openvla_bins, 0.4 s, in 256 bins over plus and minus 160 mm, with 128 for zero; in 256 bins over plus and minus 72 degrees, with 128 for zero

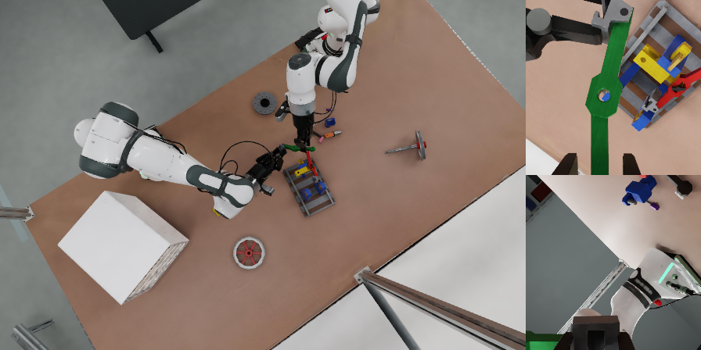R 72 -97 1214, 64 -68 35, -65 -24 72, 30. L 162 -110 1134, 15 65 75, 45 -72 53, 32. Camera 1466, -1 -18 -98

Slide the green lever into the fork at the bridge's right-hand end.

128 128 128 128 128 128 0 128 128 128 128 128 128 93
